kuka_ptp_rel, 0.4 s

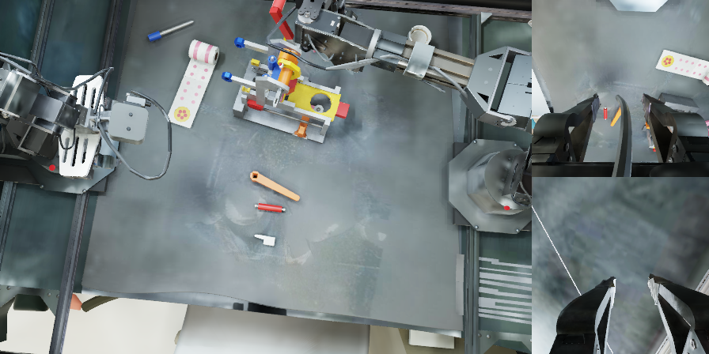R joints -18 25 -19 -83 95 -103, 342 -93 348, 92 -38 -10, 33 88 -34, 31. L joints -16 -40 31 4 86 -18, -37 284 245, 1 -23 -97, 100 1 0, 48. Camera -196 22 919, 19 1 -98, 9 -100 1

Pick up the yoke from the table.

R: PTP_REL {A1 -5.05, A2 0.30, A3 -1.36, A4 9.42, A5 -1.05, A6 3.87}
R: GRIP(32.0)
